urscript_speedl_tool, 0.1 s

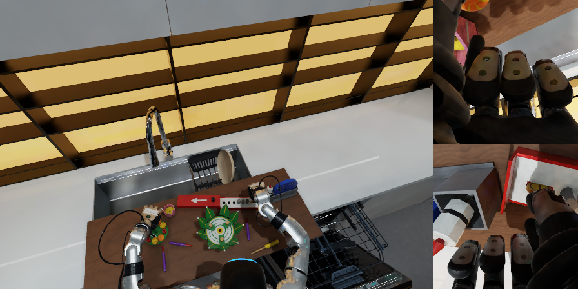R 164 952 454, -1 98 -20, 10 -20 -97, 19, tips 14 -90 143, 11 -120 141, 12 -90 92, 28 -90 92, 44 -95 87. L -267 956 356, -8 100 1, 18 1 98, 38, tips -9 88 137, -10 139 136, 0 97 84, 14 99 85, 28 102 82. Camera 1038, -1 78 63, 100 1 0

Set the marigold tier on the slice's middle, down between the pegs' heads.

speedl(in_tool([0.002, -0.009, 0.022, 0.00, 0.00, 0.00]), a=5) # right
rq_move(193) # right
set_thumb([0.000, 0.000, 0.000]) # right
set_index([0.000, 0.000, 0.000]) # right
set_middle([0.000, 0.000, 0.000]) # right
set_ring([0.000, 0.000, 0.000]) # right
set_little([0.000, 0.000, 0.000]) # right
speedl(in_tool([0.000, 0.000, 0.000, 0.00, 0.00, 0.00]), a=5) # left
rq_move(139) # left
set_thumb([0.000, 0.000, 0.000]) # left
set_index([0.000, 0.000, 0.000]) # left
set_middle([0.000, 0.000, 0.000]) # left
set_ring([0.000, 0.000, 0.000]) # left
set_little([0.000, 0.000, 0.000]) # left
